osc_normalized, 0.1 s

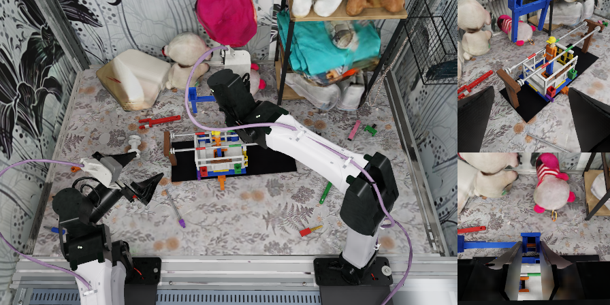R 410 10 274, 93 10 -37, 9 -100 -4, 20. L 212 221 240, 78 -62 3, -62 -79 -4, 89. Camera -157 -10 963, 49 3 -87, 1 -100 -3

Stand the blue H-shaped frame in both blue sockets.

[0.002, 0.000, 0.001, 0.002, -0.005, 0.002, 1.00, 0.000, 0.000, 0.000, 0.005, -0.004, 0.006, -1.00]
